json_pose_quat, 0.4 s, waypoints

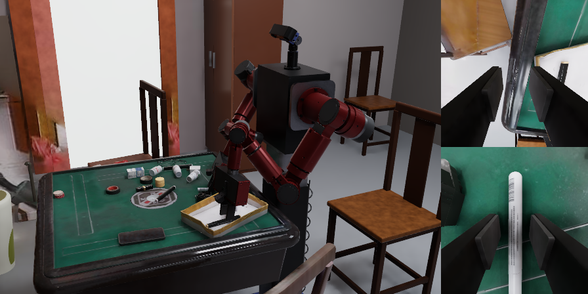R 332 -59 19, 40 -11 -91, -27 -96 0, 33. L 424 372 125, 13 2 -99, 17 -99 1, 30. Camera 899 1615 850, -32 -88 -34, -94 34 0
{"right": {"position": [0.332, -0.059, 0.019], "rotation": [0.028, 0.968, -0.132, 0.211], "gripper": 0.033}, "left": {"position": [0.424, 0.372, 0.125], "rotation": [0.003, -0.994, -0.085, -0.068], "gripper": 0.030}}

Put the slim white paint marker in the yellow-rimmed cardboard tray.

{"right": {"position": [0.333, -0.060, 0.020], "rotation": [0.031, 0.967, -0.131, 0.215], "gripper": 0.000}}
